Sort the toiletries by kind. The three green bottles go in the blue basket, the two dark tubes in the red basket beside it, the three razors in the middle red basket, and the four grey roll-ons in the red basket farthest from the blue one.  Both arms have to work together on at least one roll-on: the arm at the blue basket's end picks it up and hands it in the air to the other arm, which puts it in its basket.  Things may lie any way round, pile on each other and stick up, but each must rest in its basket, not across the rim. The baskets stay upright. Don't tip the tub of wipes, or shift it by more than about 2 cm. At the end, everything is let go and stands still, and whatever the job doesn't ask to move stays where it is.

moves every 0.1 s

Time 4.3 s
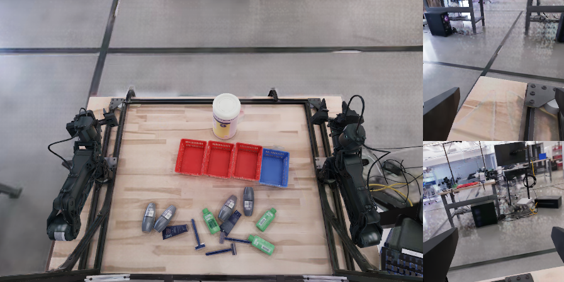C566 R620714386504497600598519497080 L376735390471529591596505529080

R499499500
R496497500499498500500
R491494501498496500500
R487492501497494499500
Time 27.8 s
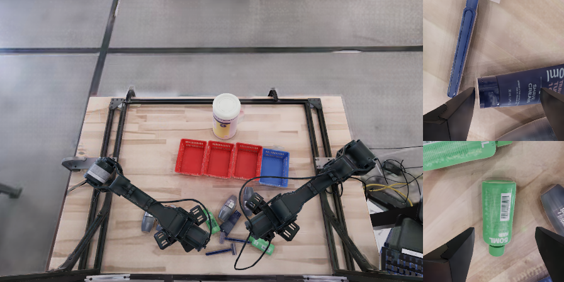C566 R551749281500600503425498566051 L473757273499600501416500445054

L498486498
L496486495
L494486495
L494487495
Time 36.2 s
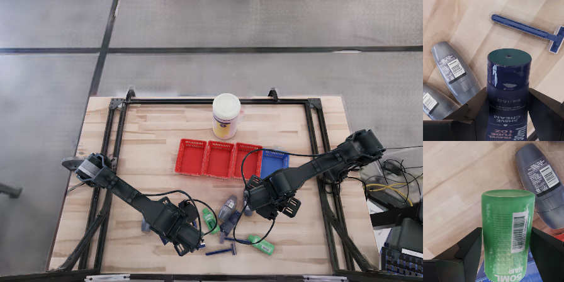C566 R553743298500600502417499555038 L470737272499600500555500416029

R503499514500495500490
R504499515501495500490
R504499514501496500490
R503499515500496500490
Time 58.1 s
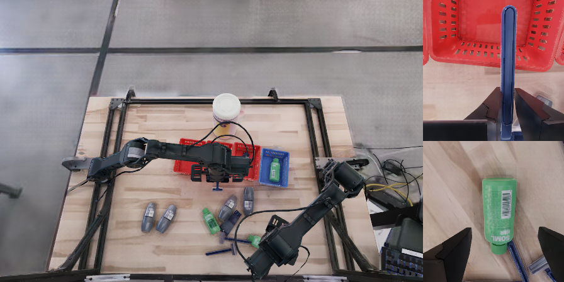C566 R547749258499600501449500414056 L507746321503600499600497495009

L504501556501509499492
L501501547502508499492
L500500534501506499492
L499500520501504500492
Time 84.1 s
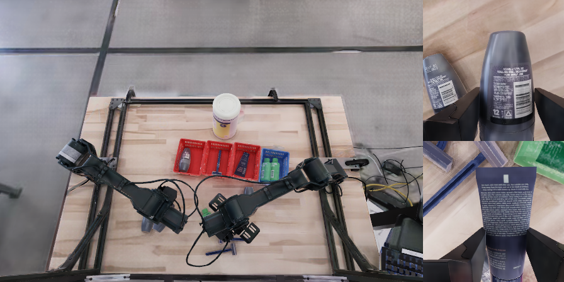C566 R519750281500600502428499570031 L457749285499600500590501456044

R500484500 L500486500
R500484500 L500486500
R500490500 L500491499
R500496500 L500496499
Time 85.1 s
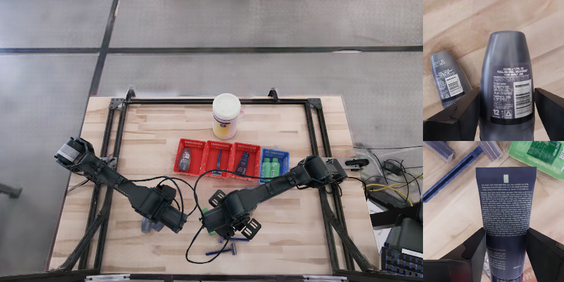C566 R520745284501600502427499568031 L457745285499600500590501456044

R499500515500496500490
R500500509
R500500510500497500490
R500499512500497501490
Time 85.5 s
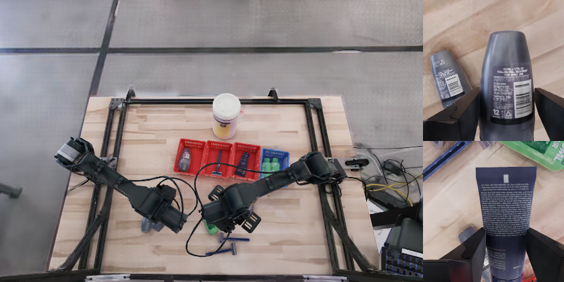C566 R520745288501600502424499565031 L457745285499600500590501456044

R500498514500496501490
R499498515500496500490
R500498515500496500490
R500499515500496500490
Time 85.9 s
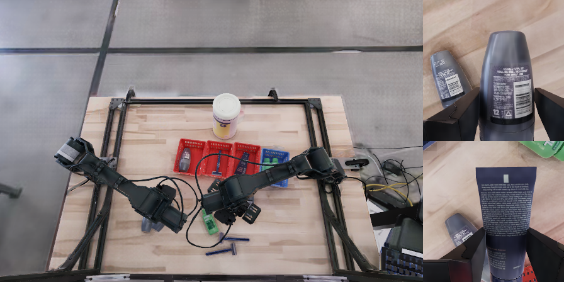C566 R520744294501600502420499560031 L457745285499600500590501456044

R500498515500496500490
R500498512500497501490
R501499512500497500490
R502499513500496500490
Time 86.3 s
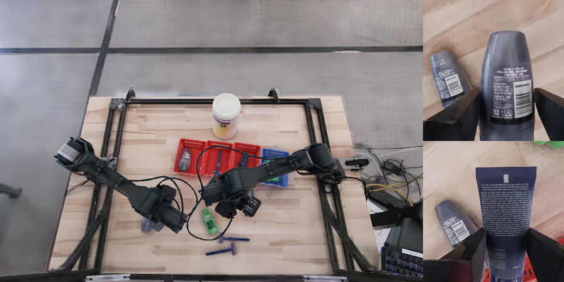C566 R520744299500600502418499557031 L457745285499600500590501456044

R502498514501496500490
R502499515501496500490
R502499514500496500490
R502498515500496501490
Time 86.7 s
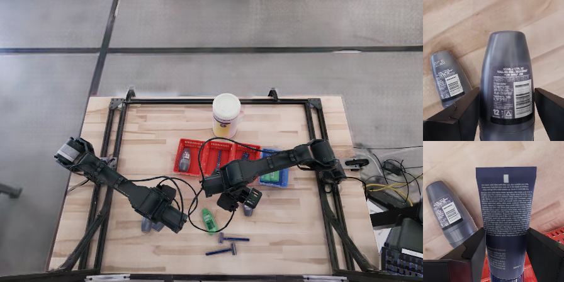C566 R521743305501600502415500552031 L457745285499600500590501456044

R502498515500496501490
R501499512500497500490
R502499511500496500490
R503499513501496500490
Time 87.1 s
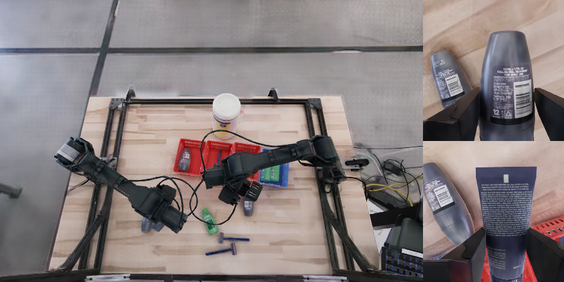C566 R521743310500600501412500548031 L457745285499600500590501456044

R504499514501496500490
R504499515501496500490
R504499514500495500490
R504499515500495500490
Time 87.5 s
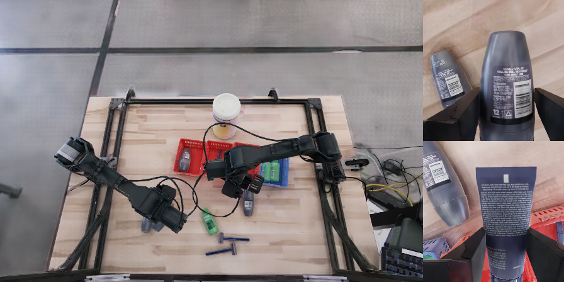C566 R523743316501600502410500543031 L457745285499600500590501456044

R504499514500496501490
R503499511500497501490
R504499511500497500490
R505499512500496500490
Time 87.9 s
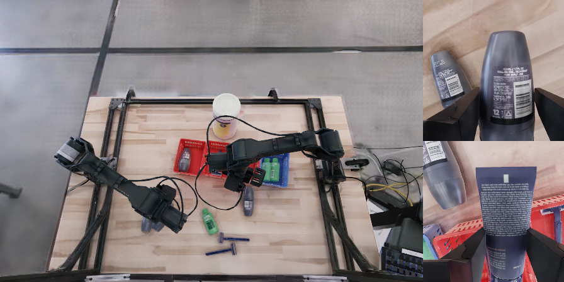C566 R525742321500600502408499538031 L457745285499600500590501456044

R506500514501495500490
R506500514501496500490
R506499514500496500490
R505499514500496500490
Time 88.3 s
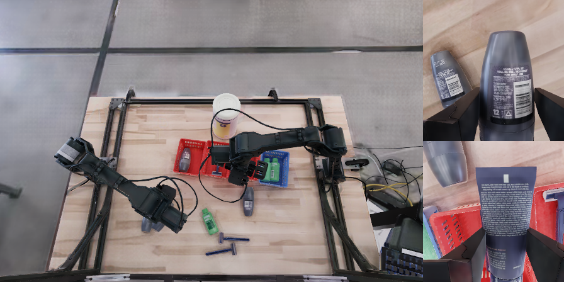C566 R527742327500600502406500533031 L457745285499600500590501456044

R505499514500496500490
R504499510500496500490
R505500511501496500490
R507501512500496500490
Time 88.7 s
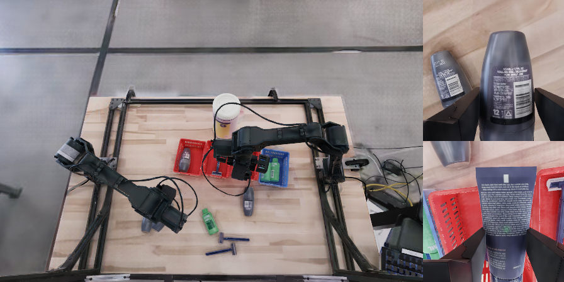C566 R529742331501600502404500528031 L457745285499600500590501456044

R508501513500496500490
R507501513500496500490
R507501513501495500490
R505501509501496500490
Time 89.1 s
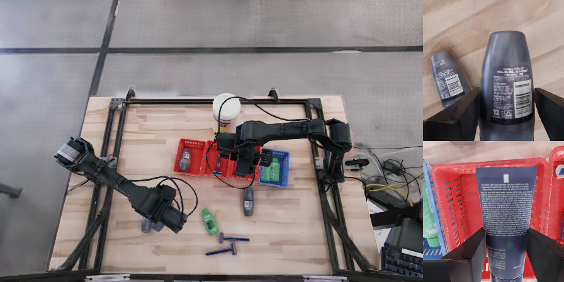C566 R532742336501600502402500522031 L457745285499600500590501456044

R505502508500497501490
R506504510500497500490
R508505511500496500490
R506507509500497500490
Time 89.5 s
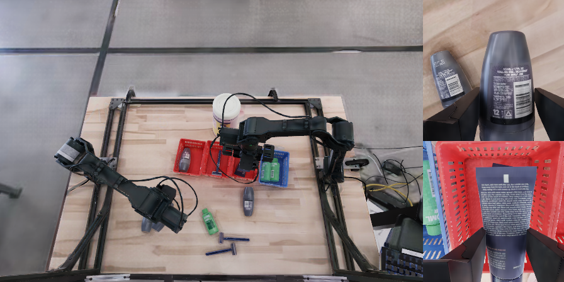C566 R535744340501600502402500518031 L457745285499600500590501456044

R505510506500498500490
R501513503
R500514501
R499514500
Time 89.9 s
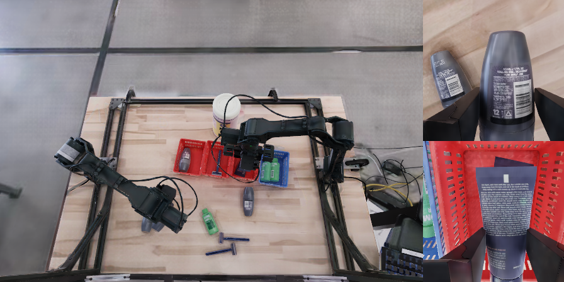C566 R536749341500600502401500517031 L457745285499600500590501456044

R499515500
R500513500
R500511500
R500509500
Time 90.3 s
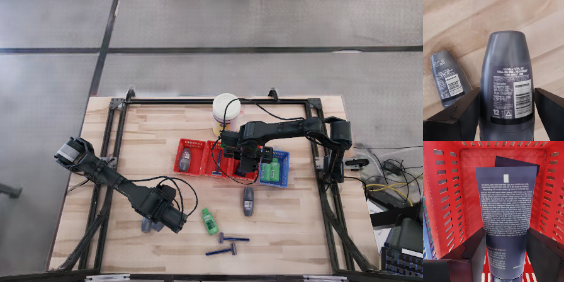C566 R536754341500600502401500517031 L457745285499600500590501456044

R500507500500499500514
R500505500500499500505
R499502500
hold
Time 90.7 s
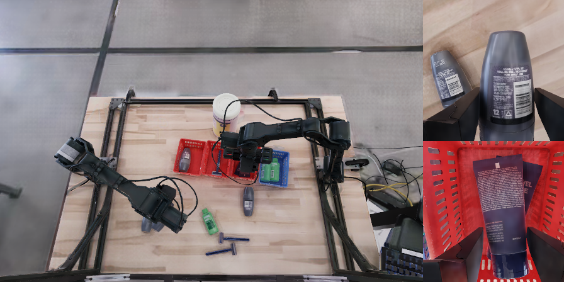C566 R536756341500600502401500516036 L457745285499600500590501456044

R500494500
R500488500
R499486500
R500486499
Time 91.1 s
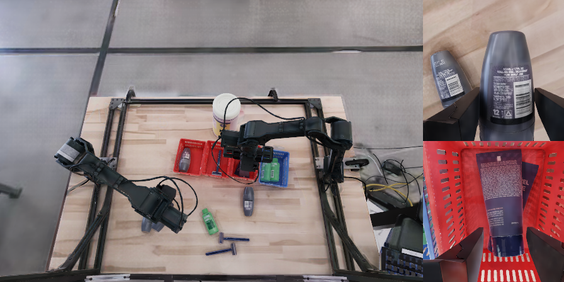C566 R536752341500600502401500516036 L457745285499600500590501456044

R499485500
R500484500
R500486500
R499486500500500500528
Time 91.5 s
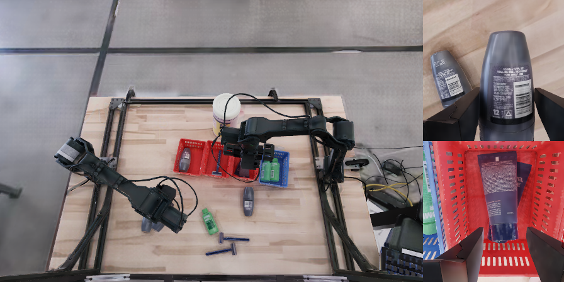C566 R535746341500600502401500516041 L457745285499600500590501456044

R500485500500500500528
R500486500500500500518
R500492500
R500498500
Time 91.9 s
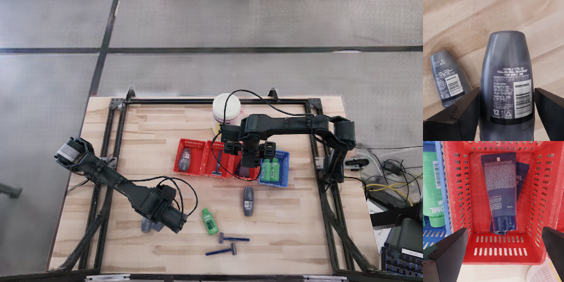C566 R536742341501600502401501516063 L457745285499600500590501456044

hold
hold
R498501491
R495505470
R495511443500498500500
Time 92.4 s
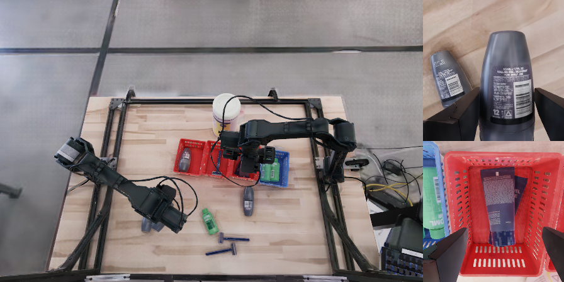C566 R534743333500600502401500515063 L457745285499600500590501456044

R499514426
R506516422499498500500
R511513433
R510509457500499500500
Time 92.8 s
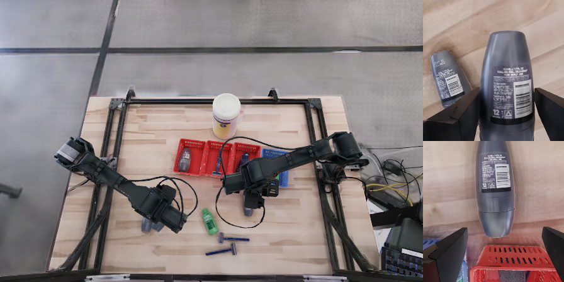C566 R536748306499600502401499513063 L457745285499600500590501456044

R505504482
R501501497
hold
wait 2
L503500504
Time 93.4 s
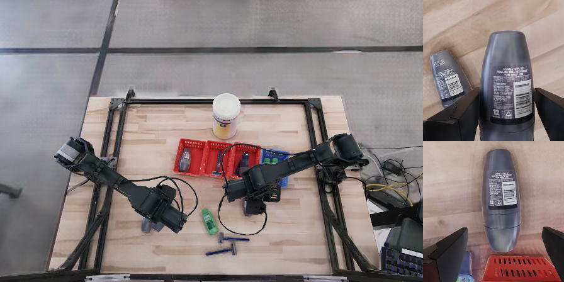C566 R537749303499600502401499513063 L457745285499600500590501456044

L513500514499498500490
L525499529499495499490
L534498544499492498490
L538497558499491497490
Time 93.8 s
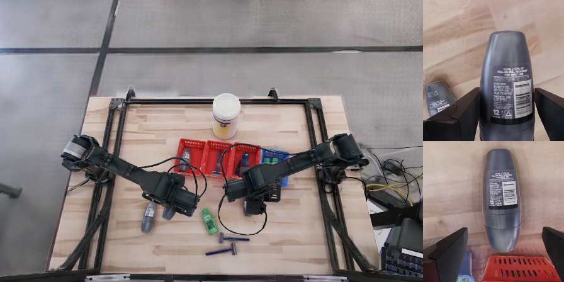C566 R537749303500600502401499513063 L467745298501600498593499463044

L538497569499490497490
L533497577499489497490
L526497580499489497490
L517498578500490497490
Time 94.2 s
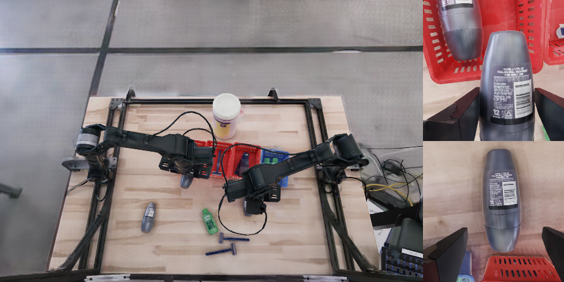C566 R537749303500600502401499513063 L480744328505600498597494477044

L509498570501491497490
L503499554501494498490
L501499533500496499490
L501500513
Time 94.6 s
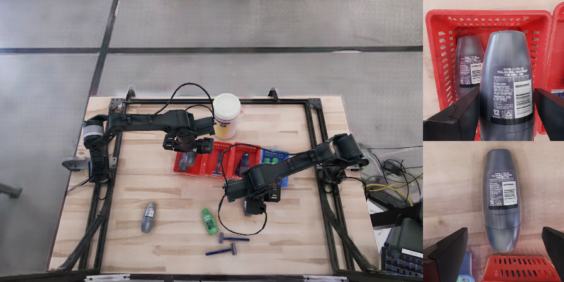C566 R537749303500600502401499513063 L481743346508600499599492485044

hold
hold
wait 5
R500505498500497500500 L501501500
R499512497500495500500 L503502500
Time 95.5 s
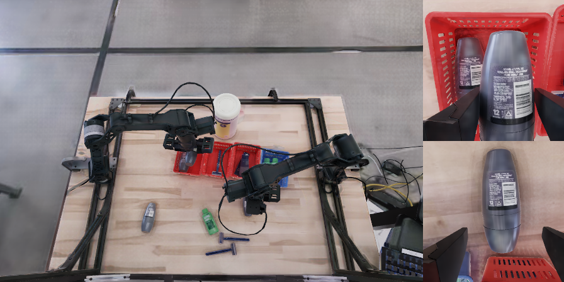C566 R537750303499600502401499511063 L482744347507600498599492485044

R500513497500495500500 L503502499
R500513499 L503505500
R500513499 L502509500
R500516500 L502512500
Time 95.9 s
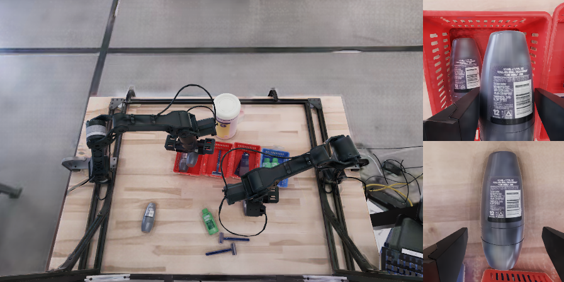C566 R537756302499600502400499507063 L483746346508600498599492485044

R500514500 L501510500
R501511500 L501512500
R501508500 L501513500
R501507500 L501514500
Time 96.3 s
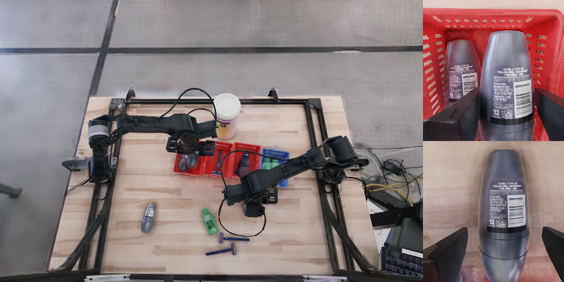C566 R537760302499600502400499507063 L483751346508600498599492485044

R501505500 L501511500
R500504500 L501509501
R500504500500500499466 L501507500500500500514
R501503500500500499466 L500506499500500500505
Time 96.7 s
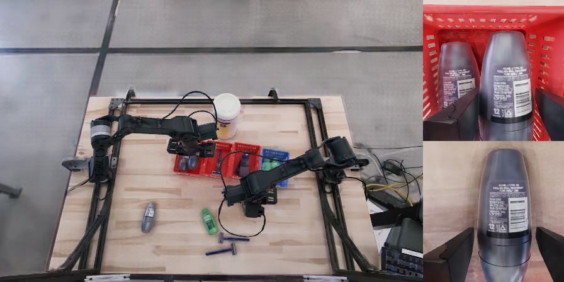C566 R537761302500600502400499507049 L483754346508600498599492485048

R500501500500500500477 L500502500
R500500500500500500484
R501494500500500500485 L499494501
R501488500500500500485 L499488501
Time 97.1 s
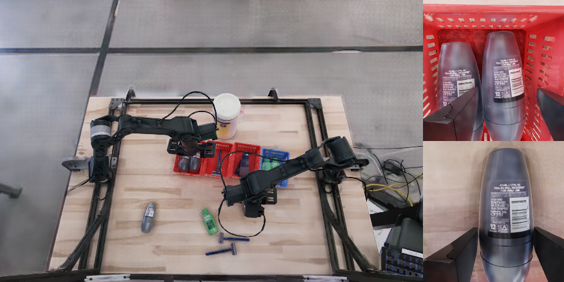C566 R537760302499600502400499507045 L483754346508600498599492485048

R500487500 L499487500
R500487501 L499488500
R500486500 L499489501
R500484500 L499488500
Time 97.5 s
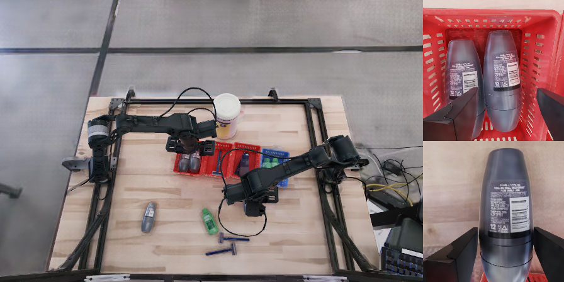C566 R537755302499600502400499507045 L483749346508600498599492485048

R501484500 L499488500
R501489500 L499492500
R500492499 L499491500500500500527
R500492499 L498488500500500500527
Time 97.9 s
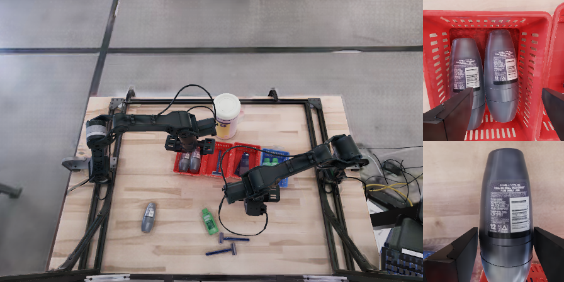C566 R537750302499600502400499507045 L483745346508600498599492485064

R500490500 L498485501500500500517
R500489500 L499484501
R500489500 L499485500
R500490500 L498484500
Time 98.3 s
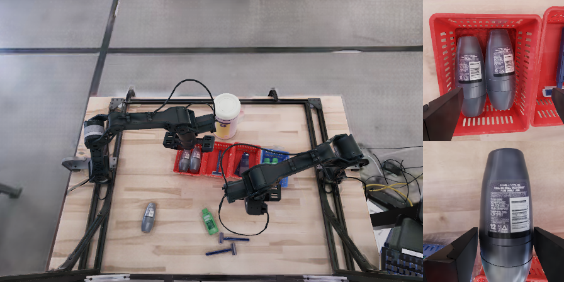C566 R537746302500600502400500507045 L482739346508600498599492485074

R500492500 L498488500
R500496500 L499493500
R499498500
hold
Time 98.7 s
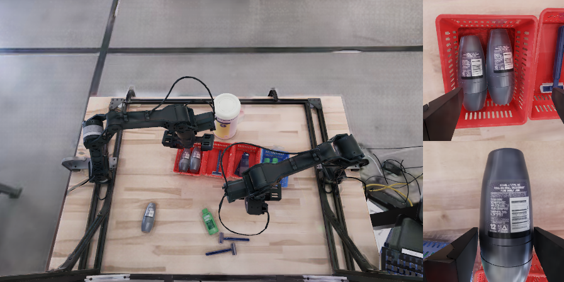C566 R537745302500600502400500507045 L482736346508600498599492485074

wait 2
R499500500
R495500500498500503490
R488500500497500507490
R483501500496499510490
R478500501495499513490
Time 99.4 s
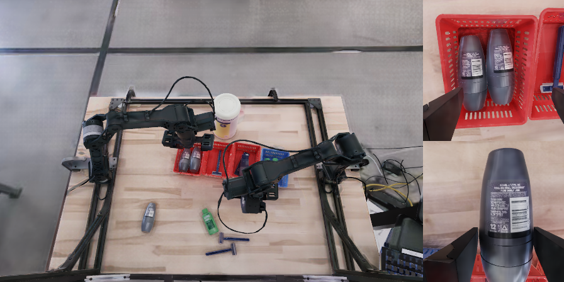C566 R532745302490599498401490506045 L482736346508600498599492485074

R474498501495498515490
R471495502495498518490
R468491503494498520490
R468488506495498521490
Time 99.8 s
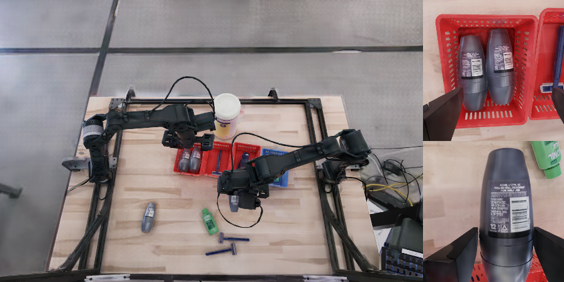C566 R520743304465593490406466506045 L482736346508600498599492485074

R468484508496498522490
R470481509497498523490
R471478509497497524490
R474475511498498524490
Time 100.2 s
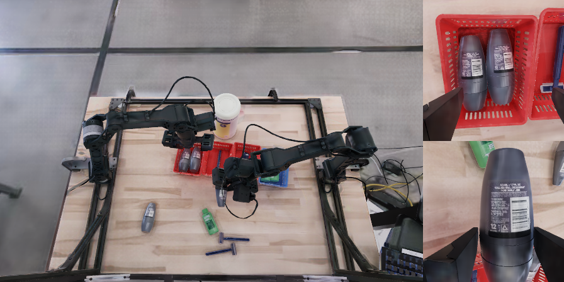C566 R508736307438577485422438505045 L482736346508600498599492485074

R479473511499498523490
R483472512500498521490
R486472511501498520490
R490475511502499518490
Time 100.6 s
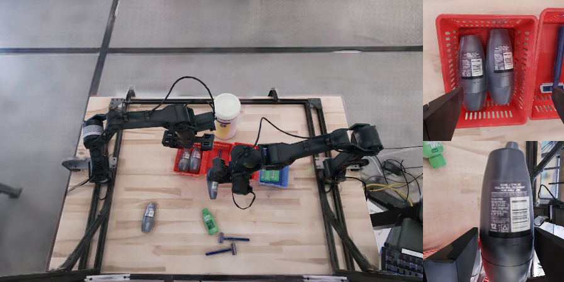C566 R501725312419556483443418503045 L482736346508600498599492485074

R493476510502500516490
R496480508502500513490
R498485505501499509490
R499492503500499505490
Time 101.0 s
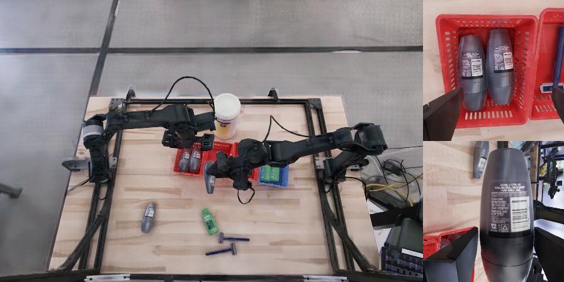C566 R499718315411543484456410501045 L482736346508600498599492485074

R499498501
hold
hold
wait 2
L502497499501500498500
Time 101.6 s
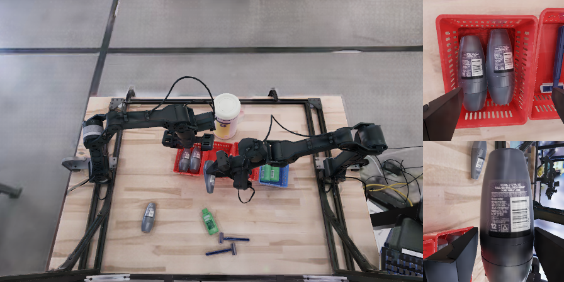C566 R499717315411542484457410501045 L482736346508600498599492485074

L508486495503500491500
L516470489506499482500
L521454484507499473500
L521439479507499467500
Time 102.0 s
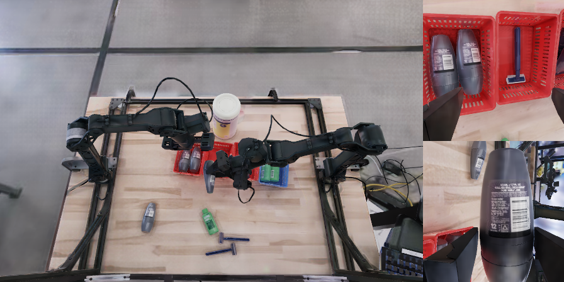C566 R499717315411542484457410501045 L488723342535593506593466484074

L517428473505499463500
L509420470503499460500
L500419470499499460500
L491422472497500463500
